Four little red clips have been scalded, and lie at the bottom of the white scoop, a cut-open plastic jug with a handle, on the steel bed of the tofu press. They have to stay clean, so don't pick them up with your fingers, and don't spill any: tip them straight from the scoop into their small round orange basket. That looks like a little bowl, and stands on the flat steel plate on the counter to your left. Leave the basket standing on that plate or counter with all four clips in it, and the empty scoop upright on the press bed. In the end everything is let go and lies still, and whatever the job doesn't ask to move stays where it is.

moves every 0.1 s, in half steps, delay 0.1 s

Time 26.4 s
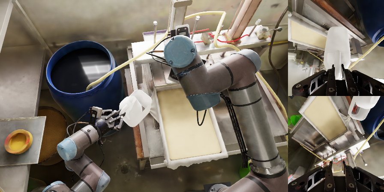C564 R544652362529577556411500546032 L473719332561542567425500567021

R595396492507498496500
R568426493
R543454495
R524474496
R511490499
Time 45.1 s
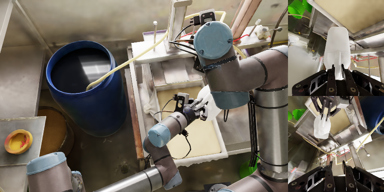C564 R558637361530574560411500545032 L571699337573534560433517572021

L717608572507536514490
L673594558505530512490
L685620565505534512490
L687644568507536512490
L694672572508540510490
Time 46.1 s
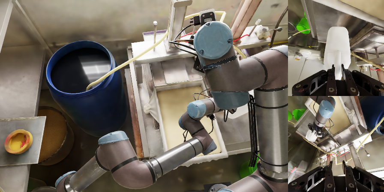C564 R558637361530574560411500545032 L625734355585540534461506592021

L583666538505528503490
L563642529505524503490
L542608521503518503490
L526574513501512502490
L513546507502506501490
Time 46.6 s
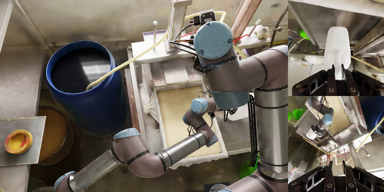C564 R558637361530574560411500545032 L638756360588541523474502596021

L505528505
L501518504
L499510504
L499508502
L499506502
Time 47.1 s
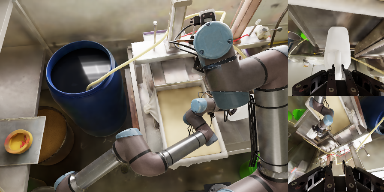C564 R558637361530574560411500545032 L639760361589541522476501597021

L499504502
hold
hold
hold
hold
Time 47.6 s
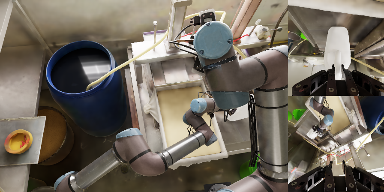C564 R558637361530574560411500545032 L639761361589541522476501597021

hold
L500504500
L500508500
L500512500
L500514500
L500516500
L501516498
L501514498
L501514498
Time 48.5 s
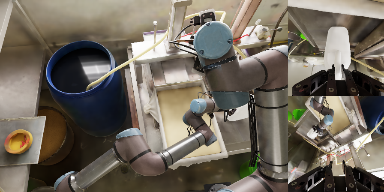C564 R558637361530574560411500545032 L639762361589540522476501597021

L501512498
L501512498
L501512498
L501512498
L501512498
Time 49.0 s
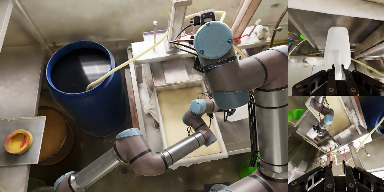C564 R558637361530574560411500545032 L639764361589540522476501597021

L501512498
L501512498
L501512498
L501514498
L501514498
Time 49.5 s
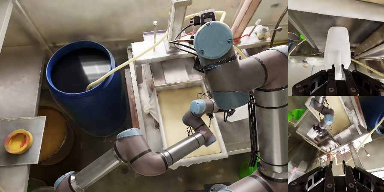C564 R558637361530574560411500545032 L639765361589540522476501597021

L501512498
L501510498
L501506498
L501506498
L501504498
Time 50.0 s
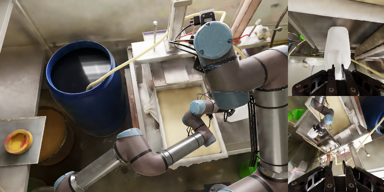C564 R558637361530574560411500545032 L639766361589540522476501597021

hold
L501502498500500500523
L500500500500500500523
L500500500500500500524
L500498500500500500523
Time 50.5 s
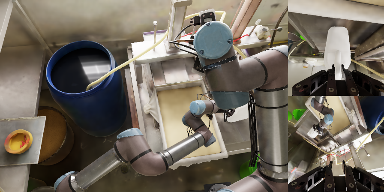C564 R558637361530574560411500545032 L639767361589541522476501597022

L500498500500500500522
L500498500500500500507
hold
hold
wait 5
L486480498500500500535
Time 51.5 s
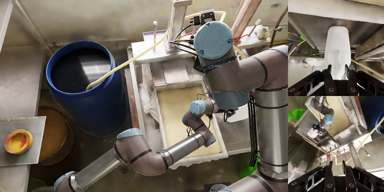C564 R558637361530574560411500545032 L639767361589541522476501597044

L470462494500500500535
L443426487500500500535
L420396483500500500535
L402374478500500500526
L393360476500500500512
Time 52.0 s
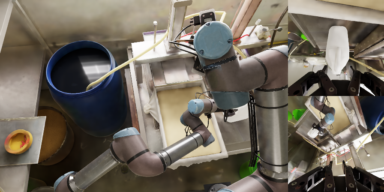C564 R558637361530574560411500545032 L633759360589541522476502597074

L414390479
L422400482
L428410483
L447434488
L463454492
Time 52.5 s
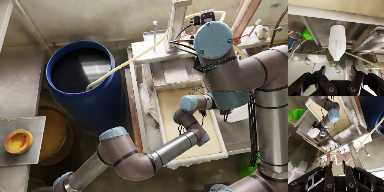C564 R558637361530574560411500545032 L621742357589541522475502597079

L478474496
L488488499
L494494500
L496498501
hold
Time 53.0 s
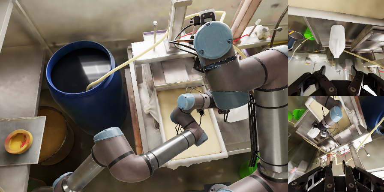C564 R558637361530574560411500545032 L617738356589541522475502597079

hold
hold
hold
hold
hold
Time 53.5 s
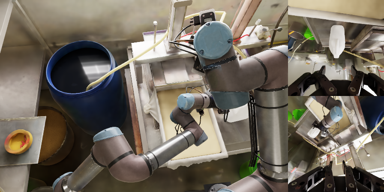C564 R558637361530574560411500545032 L617737356589541522476502597079

hold
hold
hold
hold
hold
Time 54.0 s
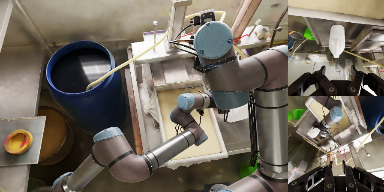C564 R558637361530574560411500545032 L617738356589541522476502597079

hold
hold
hold
hold
hold
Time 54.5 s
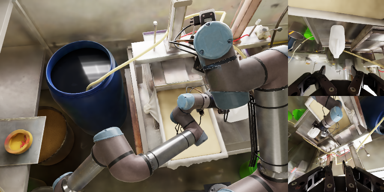C564 R558637361530574560411500545032 L617738356589541522476502597079

done
